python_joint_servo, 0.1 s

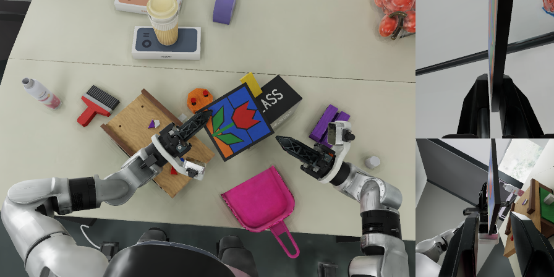R joints -33 -57 24 29 92 52 71, 294 -129 167, 30 92 24, 47 7 -88, 26. L joints -44 58 -73 -24 53 35 26, 314 15 186, 67 -68 28, 45 8 -89, 6. Camera 70 -22 728, 34 6 -94, 16 -99 0
right.servo_j([-0.572, -0.995, 0.419, 0.499, 1.609, 0.900, 1.245])
right.gripper.move(0.026)
left.servo_j([-0.763, 1.018, -1.268, -0.417, 0.928, 0.611, 0.450])
left.gripper.move(0.006)

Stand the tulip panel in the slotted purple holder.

right.servo_j([-0.572, -0.996, 0.423, 0.505, 1.610, 0.903, 1.252])
right.gripper.move(0.028)
left.servo_j([-0.765, 1.013, -1.262, -0.422, 0.925, 0.615, 0.452])
left.gripper.move(0.000)
